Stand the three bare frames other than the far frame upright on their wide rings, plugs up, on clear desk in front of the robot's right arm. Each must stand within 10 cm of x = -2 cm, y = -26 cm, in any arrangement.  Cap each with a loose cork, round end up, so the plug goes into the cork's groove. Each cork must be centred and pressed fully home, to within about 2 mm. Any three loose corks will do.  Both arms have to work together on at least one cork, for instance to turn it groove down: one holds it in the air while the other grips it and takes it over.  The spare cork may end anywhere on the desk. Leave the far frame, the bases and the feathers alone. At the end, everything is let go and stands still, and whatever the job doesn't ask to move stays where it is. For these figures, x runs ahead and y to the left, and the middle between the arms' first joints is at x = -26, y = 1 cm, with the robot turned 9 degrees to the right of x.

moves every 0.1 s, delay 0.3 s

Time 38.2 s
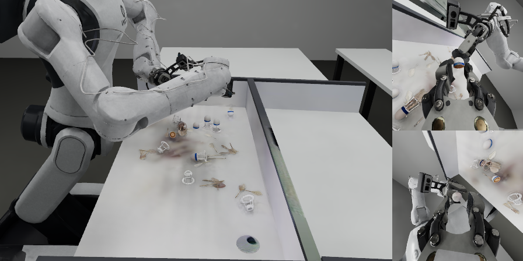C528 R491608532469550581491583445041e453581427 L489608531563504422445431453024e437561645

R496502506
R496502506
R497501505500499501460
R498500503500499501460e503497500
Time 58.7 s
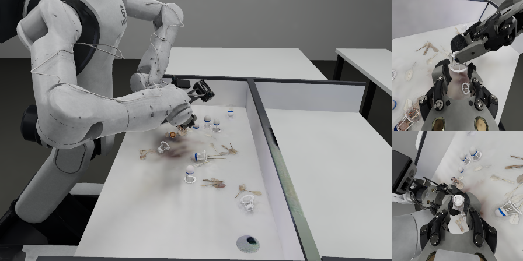C528 R490627515514554583562561450026e432572405 L488631511560531426433469433041e469560614

L498501501
L496502503
R501499499 L491504507
R502498498 L486506510
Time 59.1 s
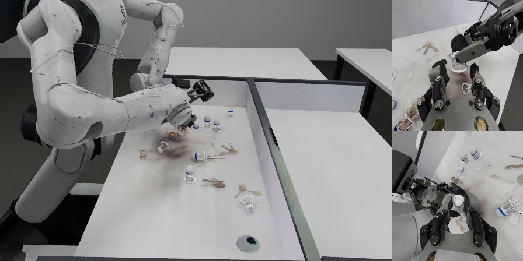C528 R490627515513555583562561450026e432572404 L488631511560531426433469433052e469560614

R503494495 L483507511501504500500
R503491492 L483507510503508499500
R500493487499501496490 L490504506505513498500
R496496483498501493490 L495502500506517497500
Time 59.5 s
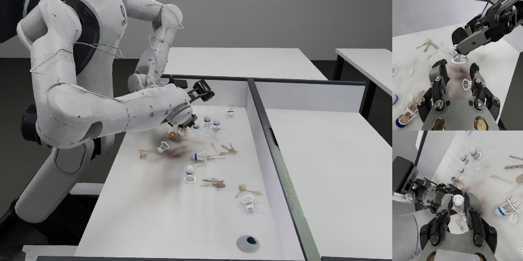C528 R491625514513554583562561450026e431570403 L483634514557531424430470435052e469559615

R487505480497500490490 L498501498506518496500
R482512479496500487490 L498502499506518495500e508477496
R476518477495500488490 L499502499506516495500e506481497
R474519476496500490490 L500502499505514497500
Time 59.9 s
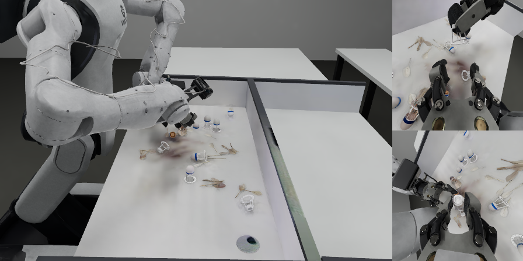C528 R490623508520554582567553448026e426566400 L480635514541535416417476449052e472552615

R477517479497500493490 L499501498504512497500
R477517479497500493490 L499502499505512497500
R476517477497500490490 L496503498505513497500
R476517479497500492490 L498502498504512497500
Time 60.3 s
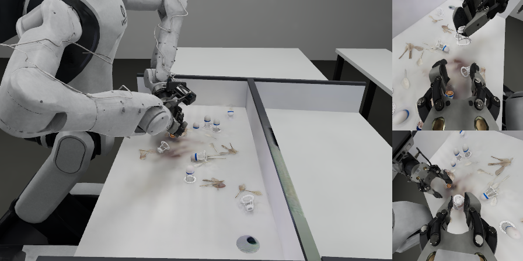C528 R482630498530555578575537445025e417559395 L479635513525539411407484467052e475545612

R477517479497500493490 L497503498504512497500
R477517477497500491490 L497503498505513496500
R478517477496500492490 L497503498504512497500e503492493
R478521479496500491490 L497503497505514497500e503493491
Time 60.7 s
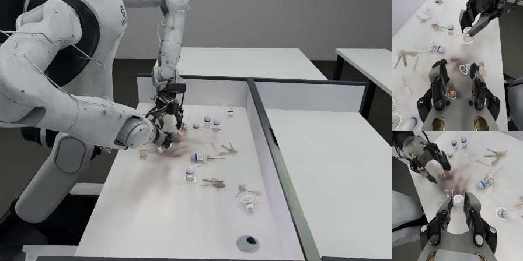C528 R475635490538552577580524445025e412552393 L477636512510544411402489484052e477540608

R481522481496500489490 L497503496505515497500
R484519487497500494490 L499500495503510497500
R488517492498500496490 L499502497504511497500
R491516494499500495490 L495503498505514497500
